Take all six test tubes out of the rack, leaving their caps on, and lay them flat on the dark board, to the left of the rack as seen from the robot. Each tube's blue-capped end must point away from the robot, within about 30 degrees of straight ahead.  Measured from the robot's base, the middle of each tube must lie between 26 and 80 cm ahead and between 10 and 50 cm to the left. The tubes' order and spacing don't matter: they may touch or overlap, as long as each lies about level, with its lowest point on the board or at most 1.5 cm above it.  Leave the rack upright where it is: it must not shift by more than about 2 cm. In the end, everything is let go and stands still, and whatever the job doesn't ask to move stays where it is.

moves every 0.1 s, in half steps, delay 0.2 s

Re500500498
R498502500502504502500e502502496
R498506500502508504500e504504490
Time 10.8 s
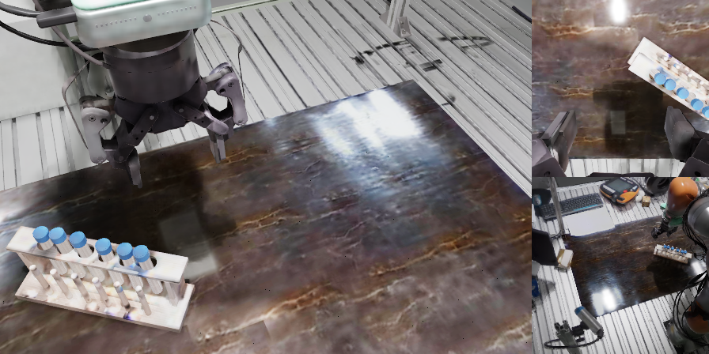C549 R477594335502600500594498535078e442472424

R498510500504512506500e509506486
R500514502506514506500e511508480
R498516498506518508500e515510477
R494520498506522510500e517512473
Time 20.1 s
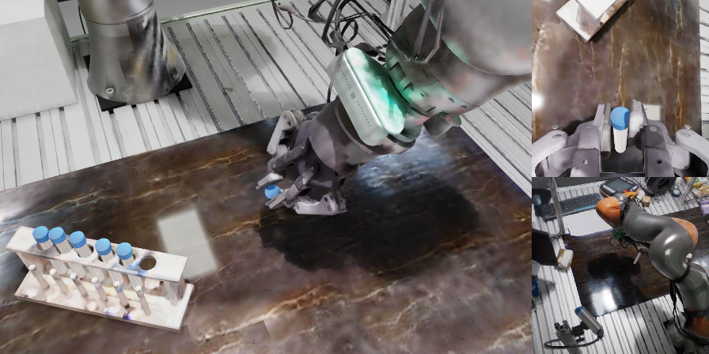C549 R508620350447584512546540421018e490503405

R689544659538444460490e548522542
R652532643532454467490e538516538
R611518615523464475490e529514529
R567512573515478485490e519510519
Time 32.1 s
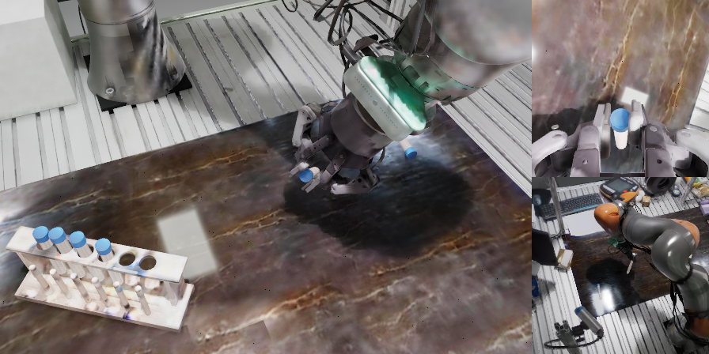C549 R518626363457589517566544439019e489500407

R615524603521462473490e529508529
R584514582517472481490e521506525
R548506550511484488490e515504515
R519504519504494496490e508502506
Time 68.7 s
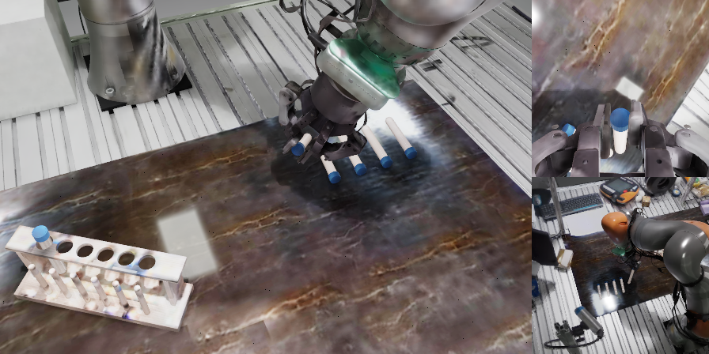C549 R512627374464592517579540453018e480489413

hold
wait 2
R504512502508488492490
R510522504517476483490
R510528504521476479490
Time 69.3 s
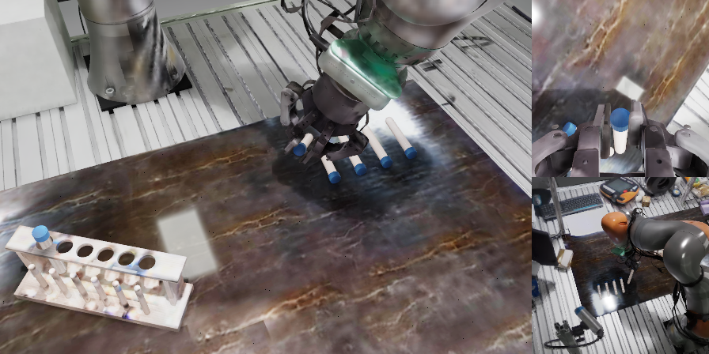C549 R513627374465592518580540455018e480489413

R508526506521476481490
R508526504521476481490
R508528506521476481490
R506528502521476481490
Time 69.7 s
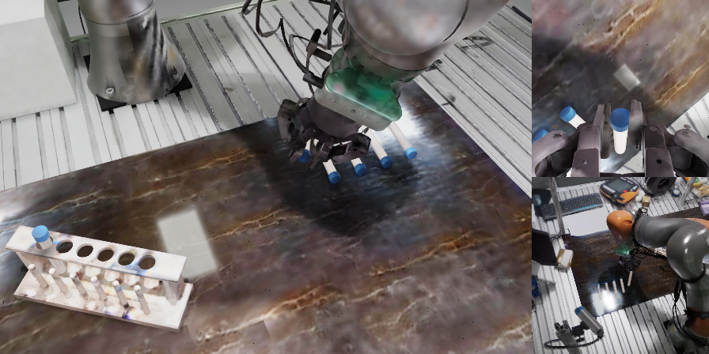C549 R515632376473593525592533478018e476491407

R508526502521476479490
R508528502521476479490
R506528502521476481490
R506528502521476481490
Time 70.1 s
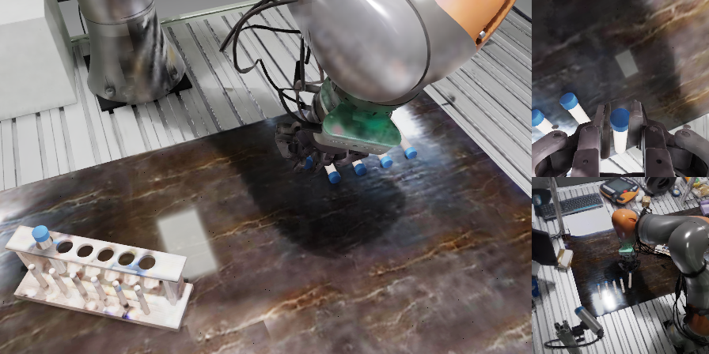C549 R516637377481592535598520501018e472494399

R506526504523476481490
R504528504519480485490
R504530502515484487490
R502526502508492492490
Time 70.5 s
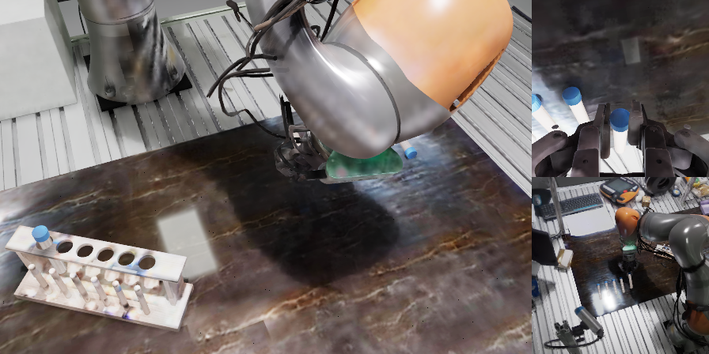C549 R517641377486588545598505521018e470501390

R500526500
R502518502
R504512500
R502508500
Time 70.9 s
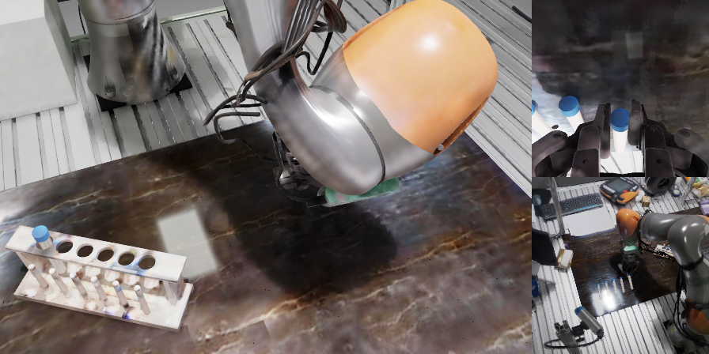C549 R517646377487586549597500526018e469506385

R502506500
R502502500500500500520
R502498500500500500520
R502486500500500500520
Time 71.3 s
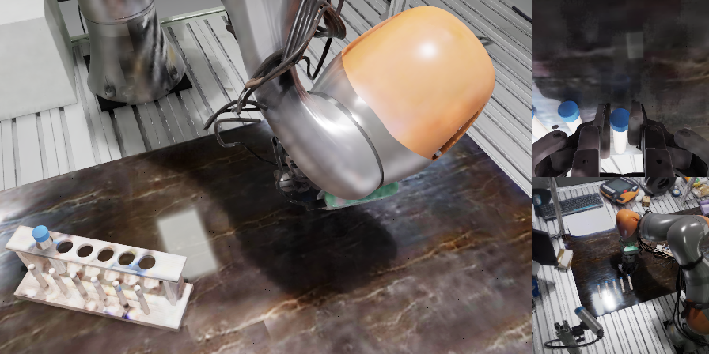C549 R517648377487586549597500526018e469506385

R502474500500500500511
R502470498
R502472496494506504500
R502472496488514509500
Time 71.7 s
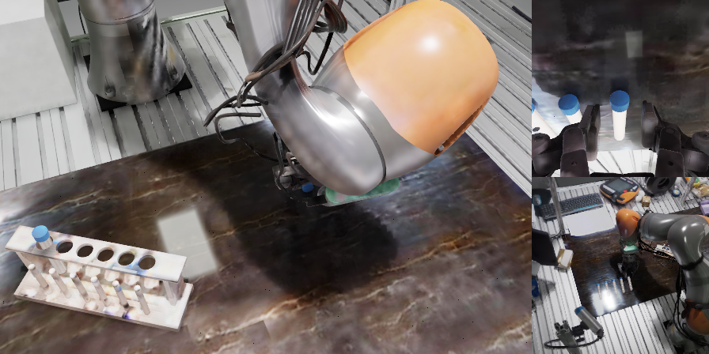C549 R517644378487586549597500526038e469504387

R500472498483520515500
R500472496479524519500
R498472496477524519500
R498470496477522519500
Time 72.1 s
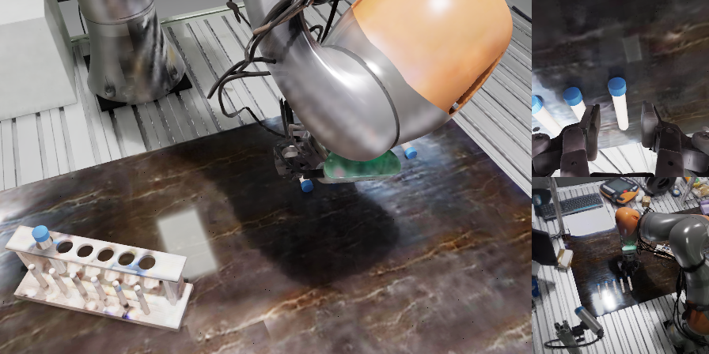C549 R517640377485589544599510513038e470500391

R496470496477524519500
R496472496477524519500
R494472496477524519500
R494472496479524519500
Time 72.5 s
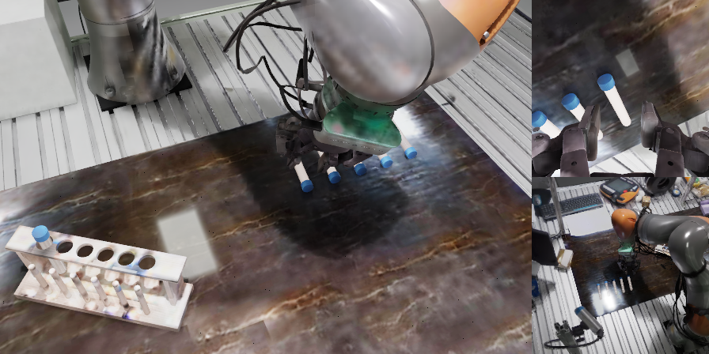C549 R516635377479592533596525491038e473494401

R492472496479524519500
R492472494479524519500
R494472496479524519500
R494472494477524519500
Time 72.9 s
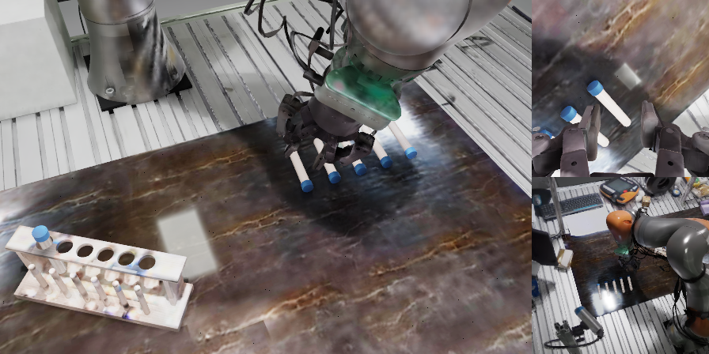C549 R514630376471593524588536469038e477490409

R492472494477524521500
R492472494479524519500
R490474494479524519500
R488476493479526521500
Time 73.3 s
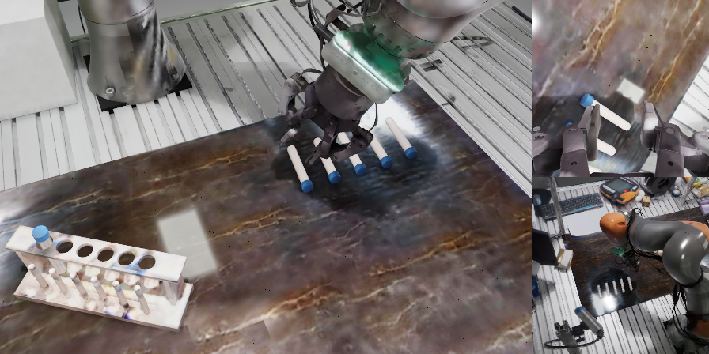C549 R512625375461591516574541447038e481489415

R496486496487514511500
R500498496
hold
hold
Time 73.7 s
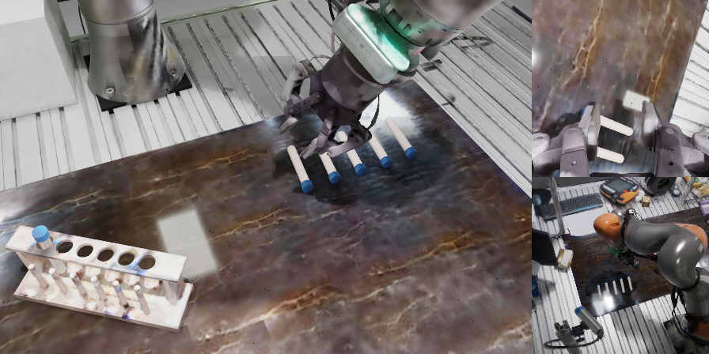C549 R511621374454588512562541433038e485490418

R490500492498504502500e500502496
R463502470492512510500e497506484
R425506442485524517500e492512466
R391508425479536523500e486518449
R364508414475544529500e479522439
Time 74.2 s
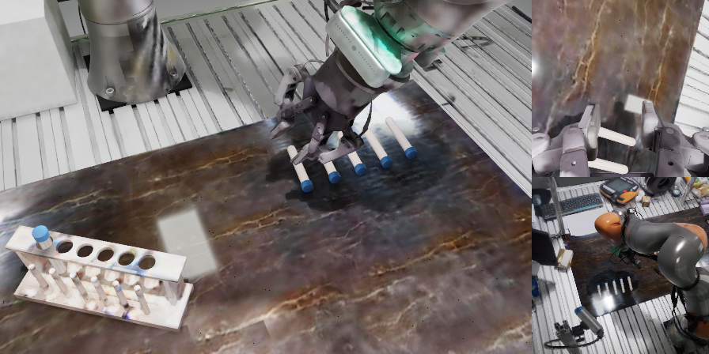C549 R506621369451586510556540427038e485491416

R344506411470546533500e473526431
R330504414468548535500e467530426
R327500424468548535500e461530426
R333496436468544535500e457530430
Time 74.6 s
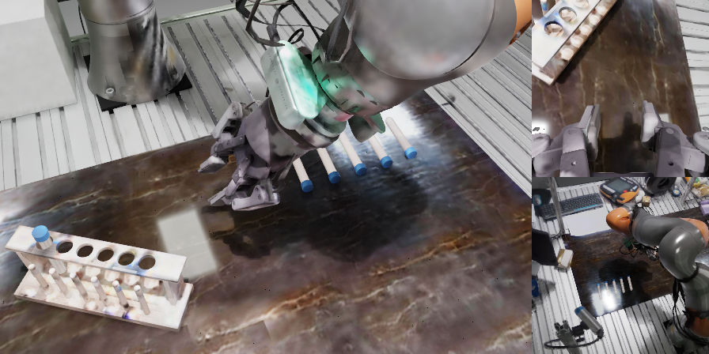C549 R473621349434575510517528405038e480496403

R346496449471538531500e457528438
R370496464475532525500e458524448
R399496475481524519500e466518460
R440500489491514512500e479514475
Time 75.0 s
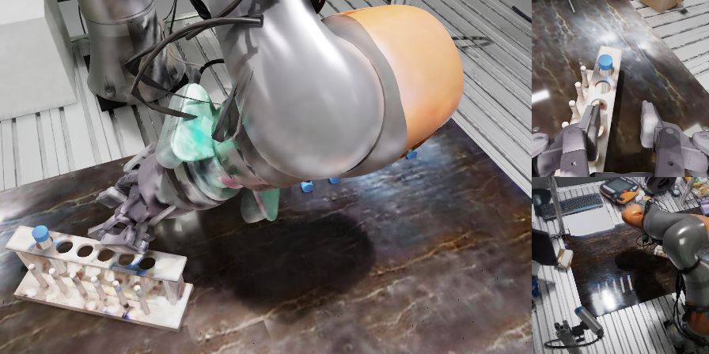C549 R446620338423563514488508401038e473501392

R476502499498506506500e493508488
hold
hold
hold
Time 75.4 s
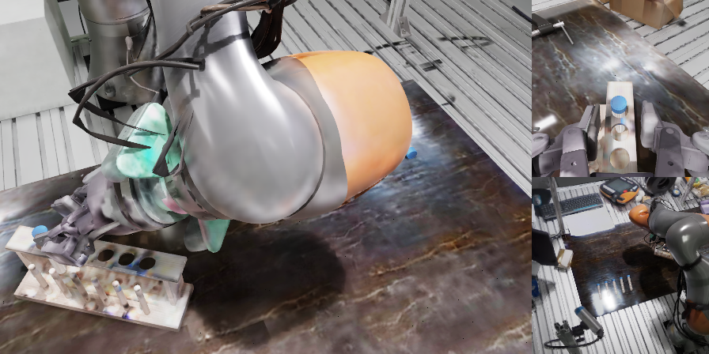C549 R435620335420558517479500402038e469503388

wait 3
R492508502
R484516503
R478522505
R476520505
R474520505
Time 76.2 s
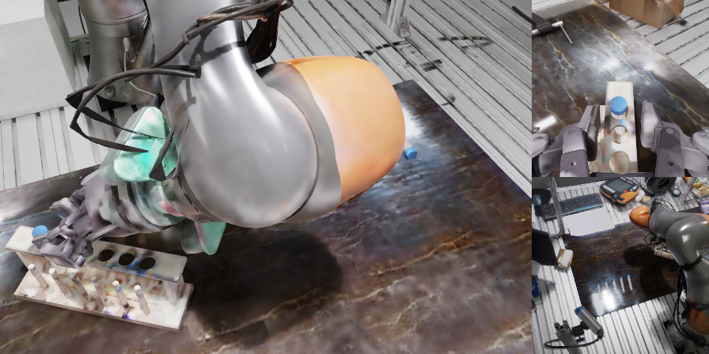C549 R433621336420558517479500402038e469503387

R474520505
R480514505
R486510503
R492506500
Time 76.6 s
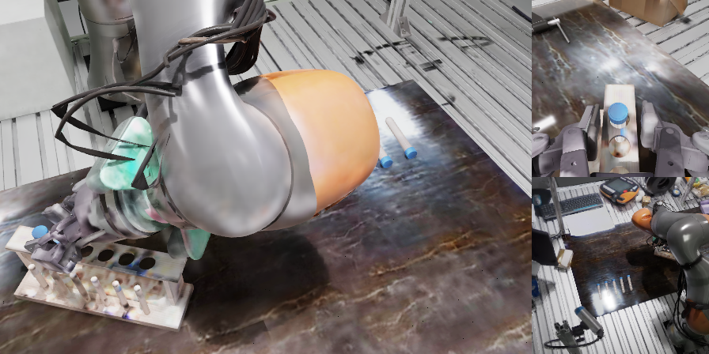C549 R429625336420558517479500402038e468504386

R494504500
R496500500500500500462
R494500500500500500462
R494498500500500500464
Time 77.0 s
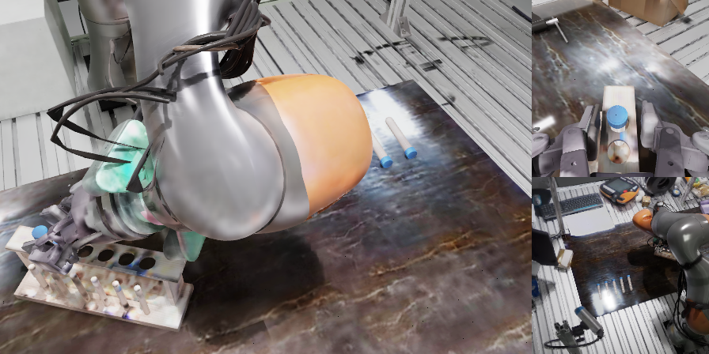C549 R428626337420558517479500402037e467504386

R496496500500500500479
R498484498500500500482
R498472500500500500482
R498466500498500500482
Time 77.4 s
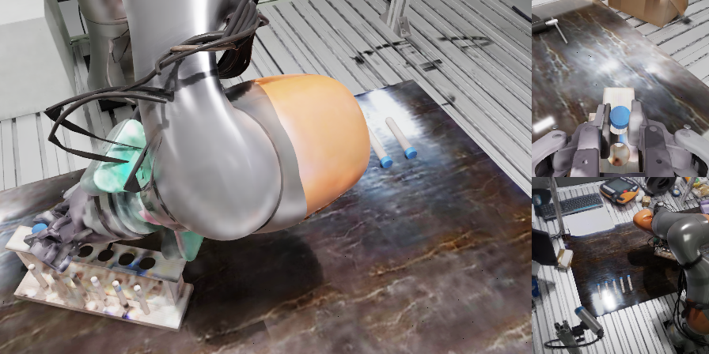C549 R427626337420557517479500402018e467503386

R498466500
R498466500
R498466500
R500472500
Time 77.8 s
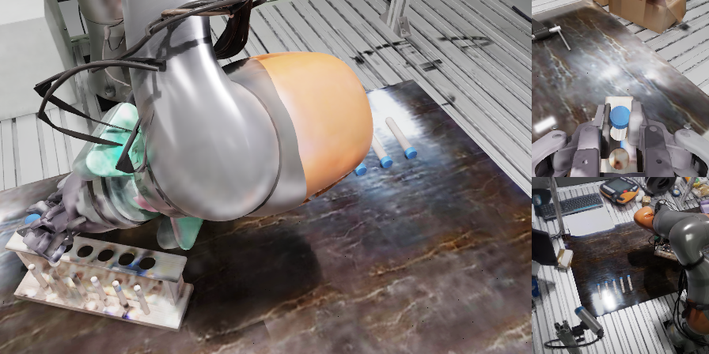C549 R427620337420558517479500402018e466500388

R500472500
R500470500
R500466498
R500466498
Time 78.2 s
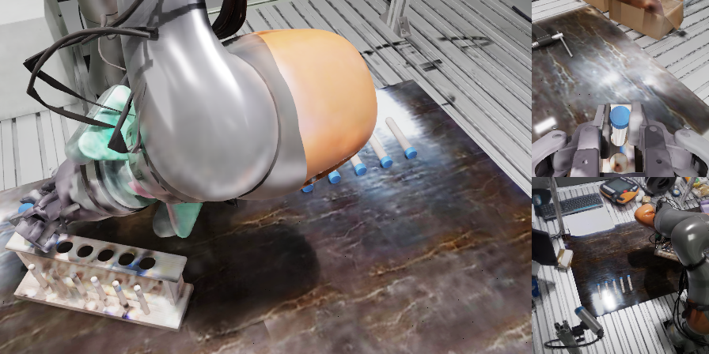C549 R427615337420558517479500402018e465498390

R500466498
R500466498
R502472498
R502476500504494494490
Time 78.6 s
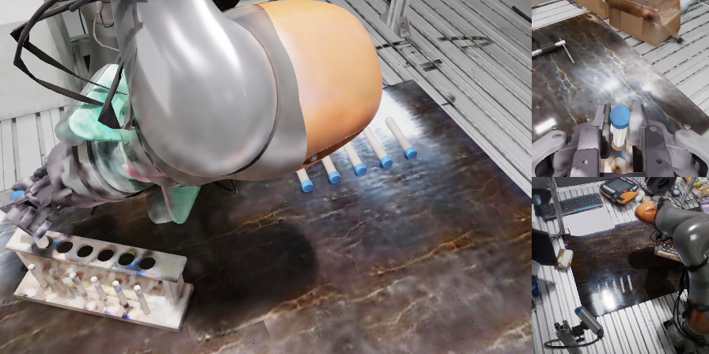C549 R427609337420558517479500402018e464495393

R502474504510486490490
R504472508515480485490
R505472512519474479490
R504482508509486486490
